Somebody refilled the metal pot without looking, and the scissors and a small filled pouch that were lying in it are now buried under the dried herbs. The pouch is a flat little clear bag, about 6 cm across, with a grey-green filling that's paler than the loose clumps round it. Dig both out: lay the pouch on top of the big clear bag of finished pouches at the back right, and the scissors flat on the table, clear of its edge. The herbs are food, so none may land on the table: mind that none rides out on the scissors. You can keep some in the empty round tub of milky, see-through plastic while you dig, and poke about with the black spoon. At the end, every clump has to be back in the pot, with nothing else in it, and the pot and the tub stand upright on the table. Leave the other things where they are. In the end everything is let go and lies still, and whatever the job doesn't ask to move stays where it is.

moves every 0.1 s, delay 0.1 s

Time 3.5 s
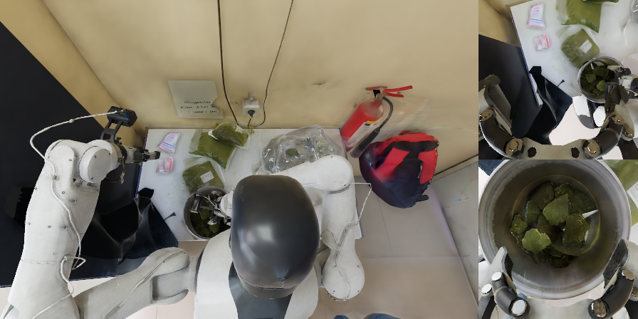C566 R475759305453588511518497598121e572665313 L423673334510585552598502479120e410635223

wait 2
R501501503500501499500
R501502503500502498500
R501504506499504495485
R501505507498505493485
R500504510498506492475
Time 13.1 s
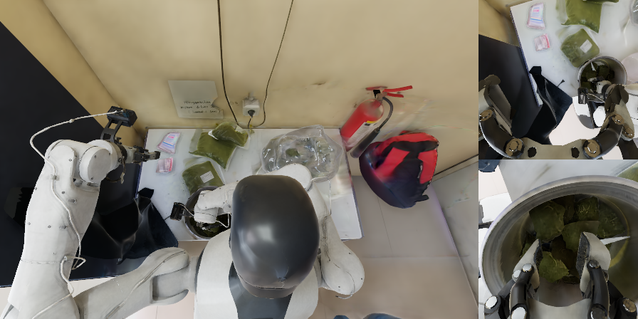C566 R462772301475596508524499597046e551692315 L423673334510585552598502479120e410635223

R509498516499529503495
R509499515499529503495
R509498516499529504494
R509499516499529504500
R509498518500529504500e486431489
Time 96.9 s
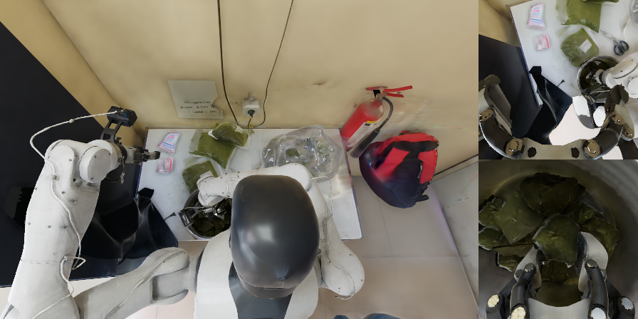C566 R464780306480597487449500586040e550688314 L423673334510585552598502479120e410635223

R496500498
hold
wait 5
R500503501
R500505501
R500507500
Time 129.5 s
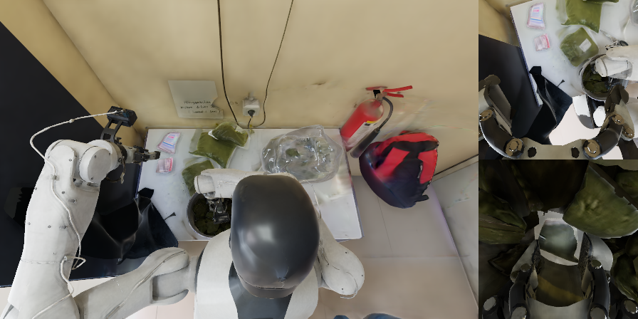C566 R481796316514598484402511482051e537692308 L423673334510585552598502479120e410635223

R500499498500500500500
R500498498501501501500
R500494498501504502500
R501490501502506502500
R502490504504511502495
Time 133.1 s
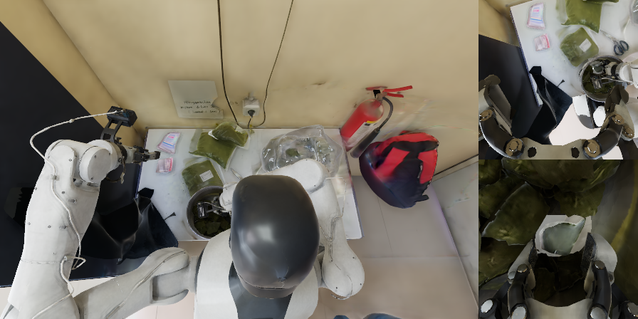C566 R481792314471596504481490598061e562685317 L423673334510585552598502479120e410635223

hold
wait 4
R500503500
R500506500
R500506500501500499500
R500506500
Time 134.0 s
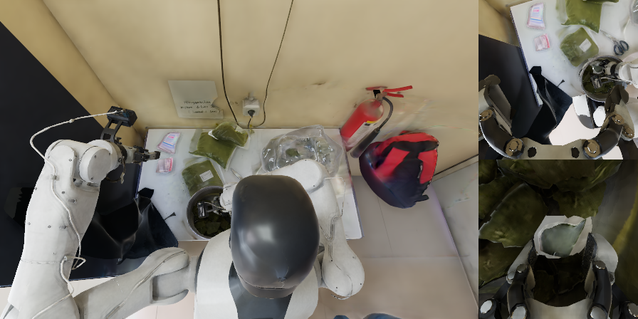C566 R481794315471596505482490598061e562686317 L423673334510585552598502479120e410635223

R500506500
R501506500
R500506500
R500500500
R500500500
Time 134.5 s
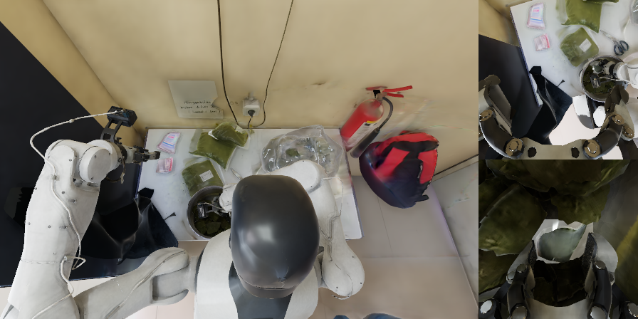C566 R480796315471596505482489598061e560687317 L423673334510585552598502479120e410635223

hold
hold
hold
hold
R501500498499503500500
R502500497499507500500
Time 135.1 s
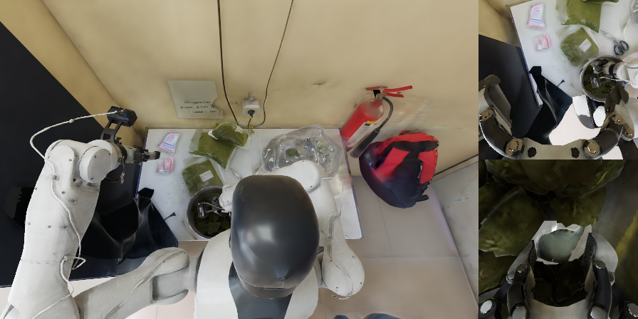C566 R480796315471596506483489598061e561687317 L423673334510585552598502479120e410635223

R503501497499509501500
R503501496498510501500
R502502496498507500500
R501502497
R500503499
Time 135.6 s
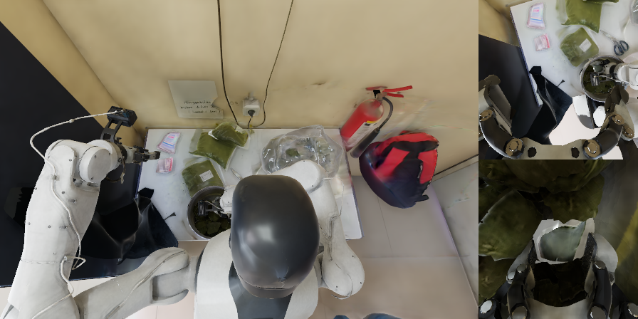C566 R481797314472596508496491599061e562688317 L423673334510585552598502479120e410635223

R500504499
R500500500
R500500500
R500499500
hold
R501500499499502501500
R501500499498504501500
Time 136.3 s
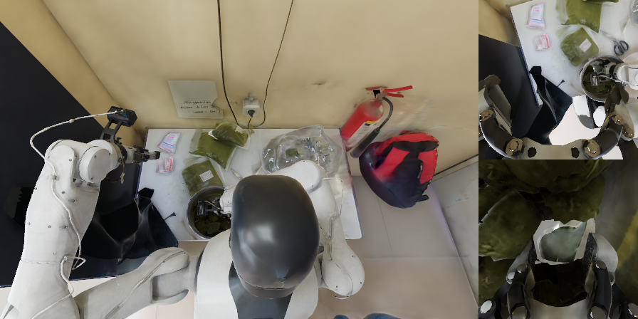C566 R481797314472596508497491600062e562689317 L423673334510585552598502479120e410635223

R501500498498504501493
R501499498498503501493
R501499498498502500460
R500499500499501500460
R500500500500501500460
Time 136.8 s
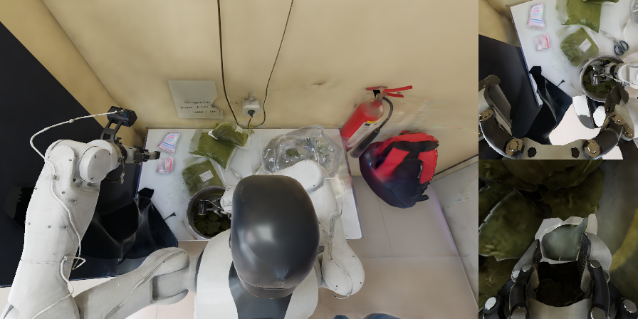C566 R482797314471596506501494600048e563690317 L423673334510585552598502479120e410635223

R500500500500501501460
R499500500500500501460
R500500500
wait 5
R500498500
R500497500
R500494500
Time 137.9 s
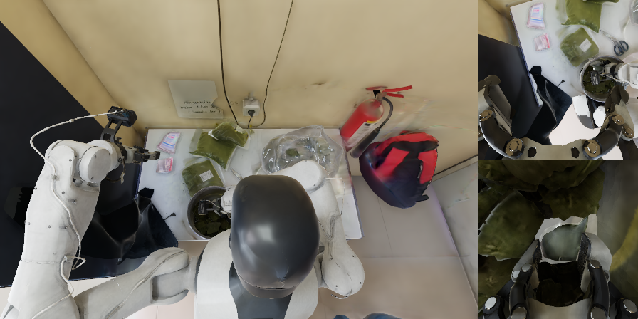C566 R482796313471595506501494600048e564689318 L423673334510585552598502479120e410635223

R500492501
R500489501
R500487501
R500484500
R500482500
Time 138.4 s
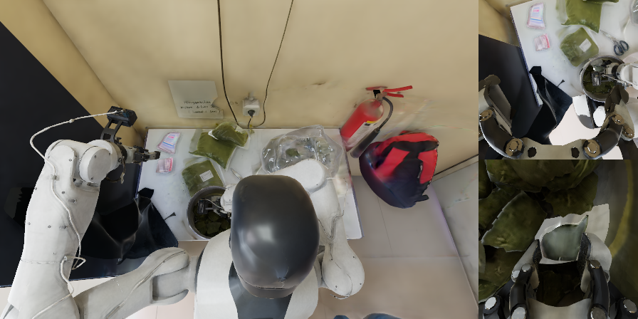C566 R482791313471595506501494600048e565686317 L423673334510585552598502479120e410635223

R500479499
R499478498
R498479497
R498480497
R499485498
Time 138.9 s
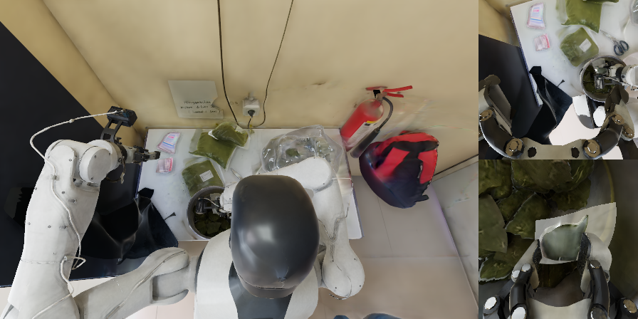C566 R481782312471595506501494600048e566681317 L423673334510585552598502479120e410635223

R499490499
R500495500
R500498500
hold
hold
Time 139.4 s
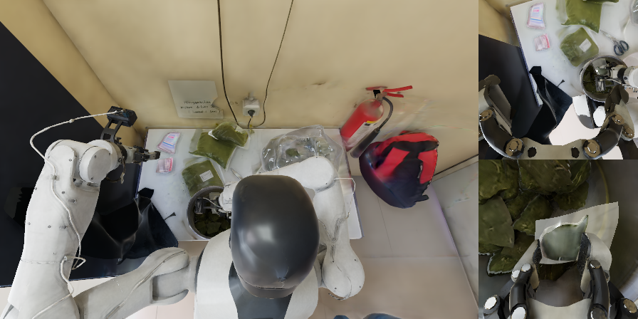C566 R481779312470595506501494600048e567679317 L423673334510585552598502479120e410635223

R500495500
R500490499
R498481498500501500490
R498474497
R497464497501502500490
R498459497501503500490
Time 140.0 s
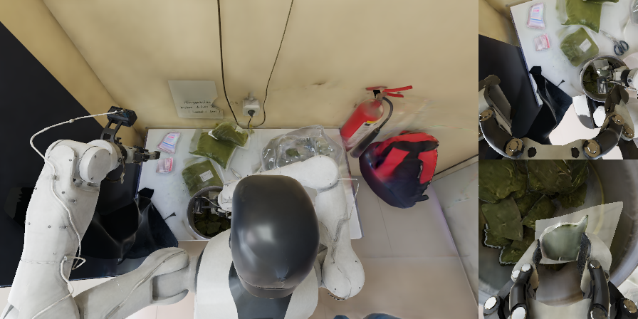C566 R481769310472596506503494600048e569674316 L423673334510585552598502479120e410635223

R503461502
R510466507500502500490
R522475516500504500490
R529481522501504501490
R540490529501505500490
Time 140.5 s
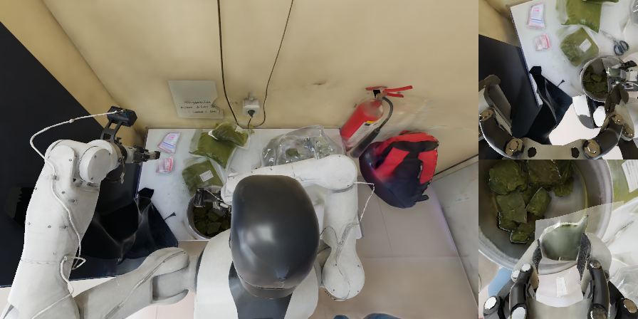C566 R488754315471595508508494599048e580667313 L423673334510585552598502479120e410635223

R546495534500505500490
R550497536500505499490
R550497537500505499490
R549497536500505500490
R549498537501506500490
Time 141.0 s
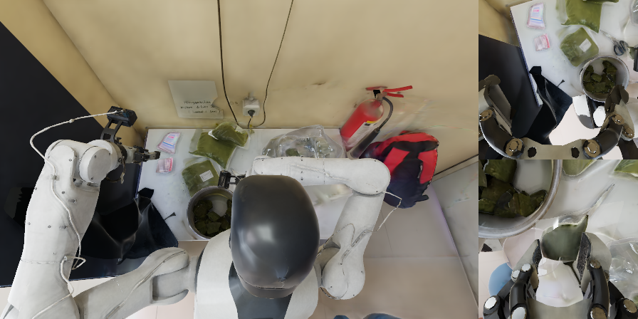C566 R511753331472596510515494599048e600666308 L423673334510585552598502479120e410635223

R549497537501506500490
R549497537500506500490
R549497538500506500490
R550497538500506500490
R550497537501506500490
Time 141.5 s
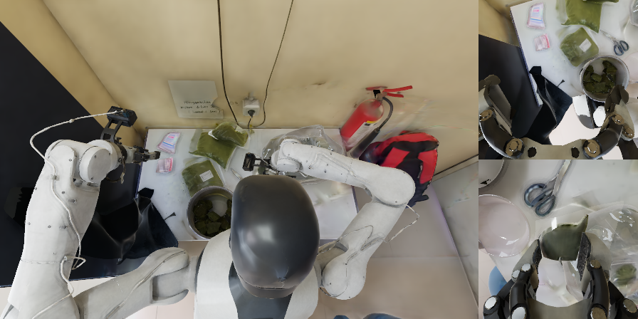C566 R536752348473596512523495597048e615669301 L423673334510585552598502479120e410635223

R549497537501506500490
R547499535500505500490
R545501534500504499490
R542505530500503499490
R539508527
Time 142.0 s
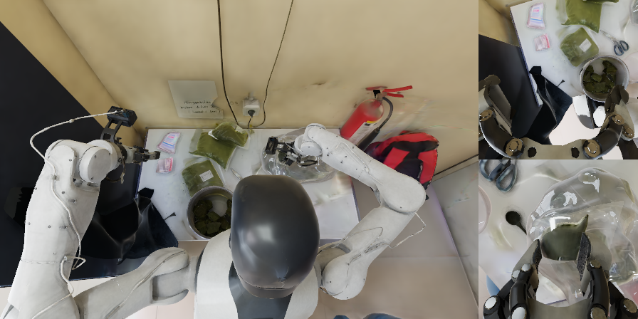C566 R558751364474596514529494596048e622672297 L423673334510585552598502479120e410635223

R535511524
R533512523
R527511519
R524509516
R516506511
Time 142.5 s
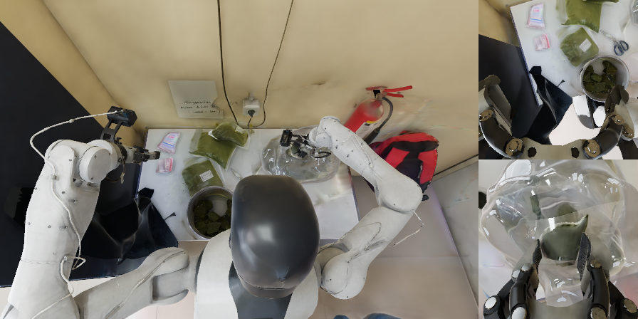C566 R573756374474596514529494595048e623676297 L423673334510585552598502479120e410635223

R511505508
R505503504
R502502501
hold
hold
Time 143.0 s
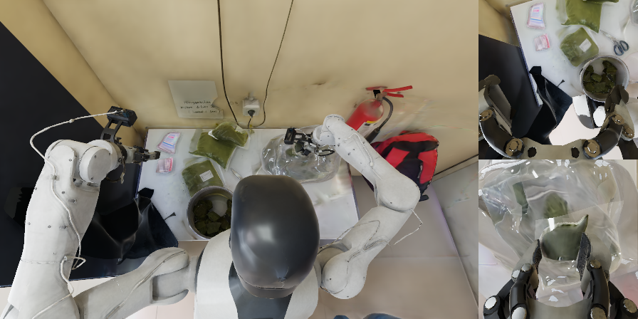C566 R576757376474596514530494595048e622677298 L423673334510585552598502479120e410635223

R500503501
R500506501
R500507500
R501507500
R500507500
R500508500
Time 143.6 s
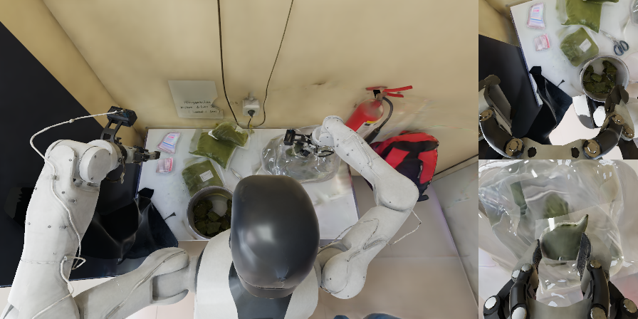C566 R576760376474596514530494595048e622678298 L423673334510585552598502479120e410635223

R500508500
R501508500
R501508500
R500507501
R500507500
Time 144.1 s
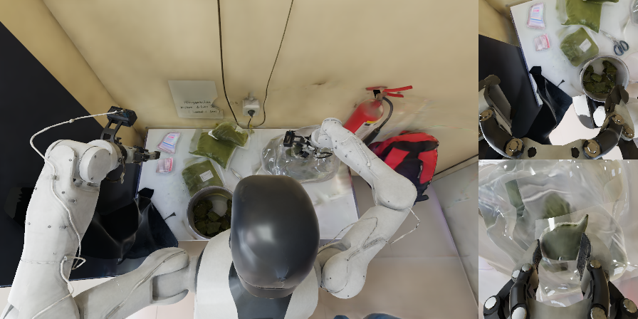C566 R576764376474596514530494595048e622679299 L423673334510585552598502479120e410635223

R500507500
R500508500
R500500500
R500500500500500500490
R500500500
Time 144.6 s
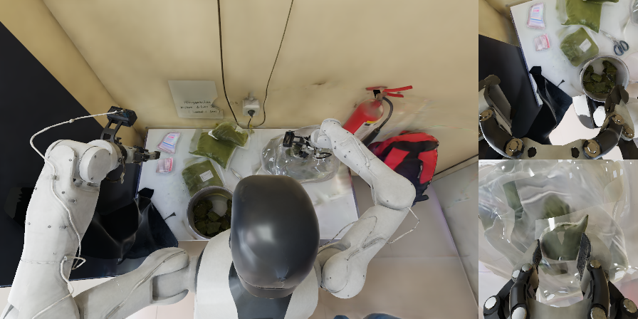C566 R575764377474595515530493595048e622680299 L423673334510585552598502479120e410635223

hold
hold
hold
R500500499500500500522
R500500499500500500522
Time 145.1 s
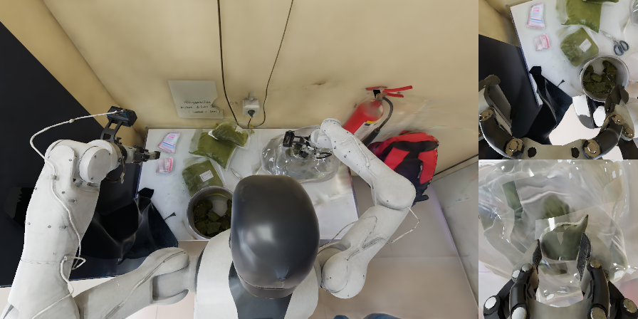C566 R575764377474595515530493595049e622680299 L423673334510585552598502479120e410635223

R500500500500500500519
R501500501500500500505
hold
hold
hold
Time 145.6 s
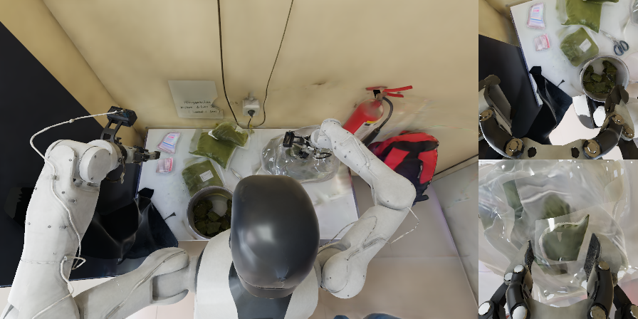C566 R575764377474595515530493595069e622679299 L423673334510585552598502479120e410635223

R500495500
R500490500
R500479500
R500471499
R501462491
R502458483
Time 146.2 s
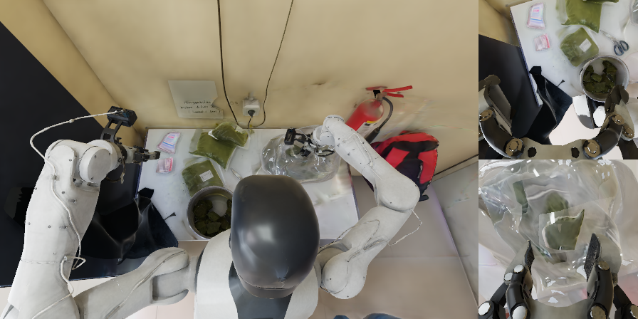C566 R576754375474596514530494595069e624676296 L423673334510585552598502479120e410635223

R503457474
R504459469
R503469474
R502478482
R501489491
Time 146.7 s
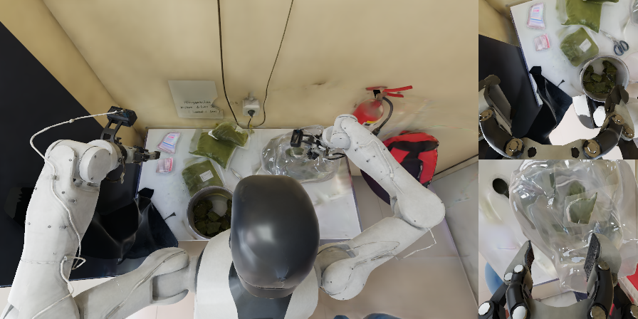C566 R577738363474595514530494595069e630671286 L423673334510585552598502479120e410635223

R500495497
hold
hold
hold
hold
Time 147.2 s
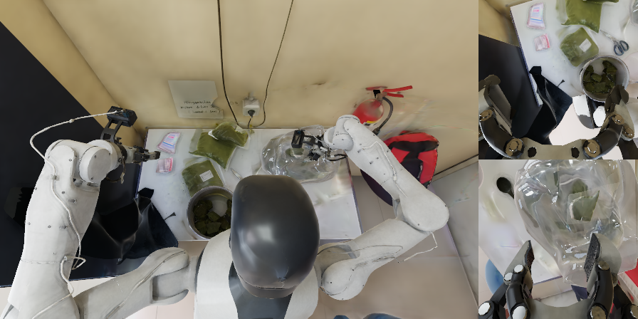C566 R577737362474595515529493595069e631670284 L423673334510585552598502479120e410635223

hold
hold
hold
hold
hold
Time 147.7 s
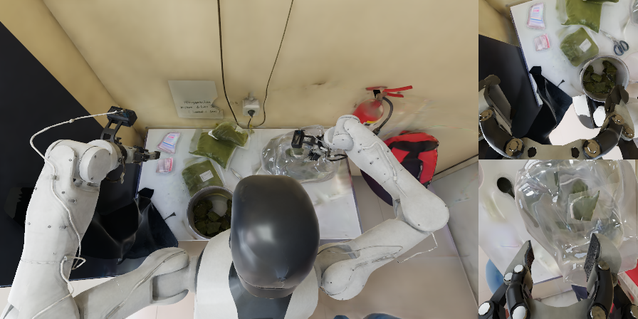C566 R577737362474595515530493595069e631670284 L423673334510585552598502479120e410635223

hold
hold
hold
hold
hold
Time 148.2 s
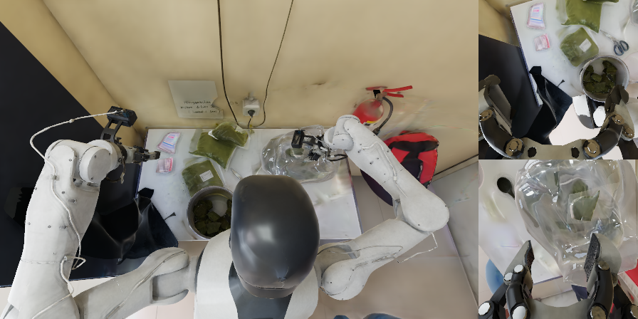C566 R577737362474595515530493595069e631670284 L423673334510585552598502479120e410635223

done
